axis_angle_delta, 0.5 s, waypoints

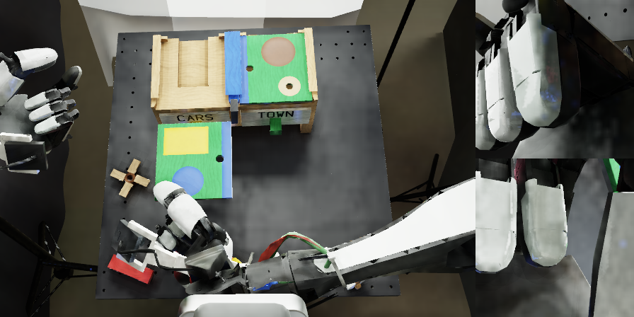R 351 125 125, 99 12 -3, 3 1 100, 7, tips 40 88 65, 40 56 69, 22 74 4, 36 74 -10, 49 73 -28. L 506 260 216, 82 -52 25, 8 -34 -94, 34, tips 24 -101 84, 23 -40 86, 23 -73 23, 39 -70 12, 57 -68 2. Camera 129 -10 839, 35 4 -94, 0 -100 -5

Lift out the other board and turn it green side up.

right position: 1.9 0.3 0.2; rotation: 0.53 0.26 0.81 0.2; gripper: 0.0; thumb: 0.0 0.0 0.0; index: 0.0 0.0 0.0
left position: 0.0 0.0 0.0; rotation: -0.22 0.44 -0.87 0.7; gripper: 4.0; thumb: 0.0 0.1 0.0; index: 0.0 -0.1 0.0
